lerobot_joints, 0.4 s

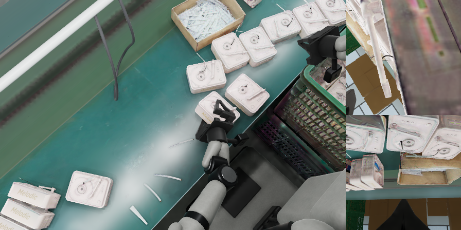R joints -91 98 -117 -126 -87 -4 -25, 310 -330 207, 66 -12 -74, 17 99 0, 0. L joints -39 41 -95 -106 -71 35 -4, 368 -32 70, 67 -60 -45, 0 60 -80, 89. Camera 248 252 992, 21 -20 -96, -71 -71 -1
{"right_j1.pos": -91.5, "right_j2.pos": 98.4, "right_j3.pos": -116.8, "right_j4.pos": -125.6, "right_j5.pos": -87.3, "right_j6.pos": -4.3, "right_j7.pos": -24.9, "right_grip.pos": 0, "left_j1.pos": -39.0, "left_j2.pos": 40.9, "left_j3.pos": -95.5, "left_j4.pos": -106.3, "left_j5.pos": -71.1, "left_j6.pos": 35.0, "left_j7.pos": -4.4, "left_grip.pos": 99}

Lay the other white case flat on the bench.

{"right_j1.pos": -91.5, "right_j2.pos": 98.4, "right_j3.pos": -116.8, "right_j4.pos": -125.6, "right_j5.pos": -87.3, "right_j6.pos": -4.3, "right_j7.pos": -24.9, "right_grip.pos": 0, "left_j1.pos": -38.4, "left_j2.pos": 43.7, "left_j3.pos": -94.9, "left_j4.pos": -105.0, "left_j5.pos": -70.4, "left_j6.pos": 33.3, "left_j7.pos": -0.3, "left_grip.pos": 100}
